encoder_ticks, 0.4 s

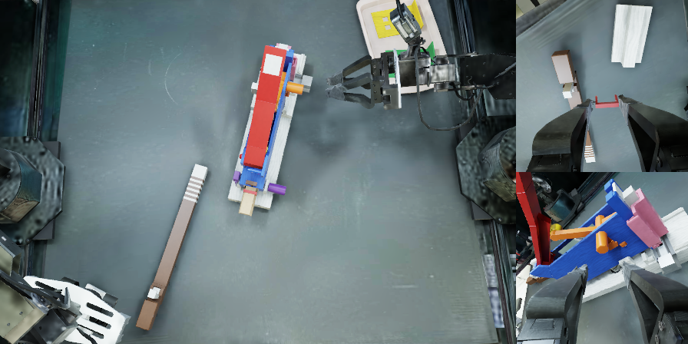R joints -43 -7 66 -49 -54 65, 128 -126 139, 7 97 -24, 73 -21 -65, 31. L joints -47 -8 29 1 69 65, -204 259 124, 2 -1 -100, 40 92 0, 23. Camera -199 8 874, 24 0 -97, -4 -100 -1
1557,1966,2800,1490,1434,2793,31,1510,1961,2377,2063,2831,2793,23

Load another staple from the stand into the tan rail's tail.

1557,1966,2800,1490,1434,2793,31,1625,1996,2306,2072,2860,2885,21
